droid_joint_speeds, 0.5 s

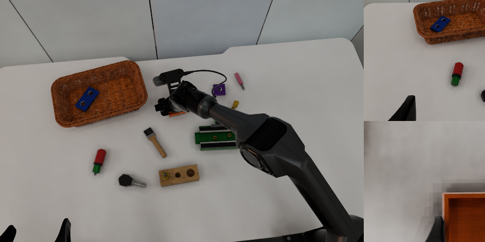R joints 30 155 -118 -13 43 36, 473 -5 22, 33 4 -94, 14 -99 1, 66. L joints -8 1 -23 0 60 -2, 124 307 279, 85 -5 -52, -3 -100 4, 100. Camera 76 34 846, 38 -6 -92, -14 -99 0

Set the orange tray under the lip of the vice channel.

[-0.02, -0.31, 0.50, 0.48, -0.07, -1.51, 0.75, 0.00, 0.00, 0.00, 0.00, 0.00, 0.00, 0.00]
